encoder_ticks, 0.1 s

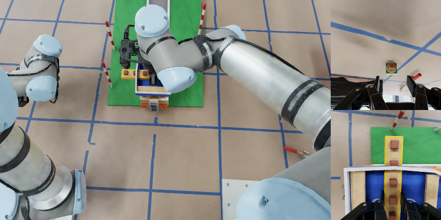R joints 120 -80 106 -125 -94 -62, 436 6 166, 15 2 -99, 99 2 15, 32. L joints -76 -102 -133 -41 135 80, 369 522 66, -25 66 -71, -94 -35 0, 59. Camera -4 -44 900, 39 1 -92, 5 -100 1
3409,1142,3259,625,977,1337,32,1181,884,536,1584,3585,2960,59

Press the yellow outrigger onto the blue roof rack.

3409,1145,3263,625,979,1337,6,1181,884,536,1584,3585,2960,59
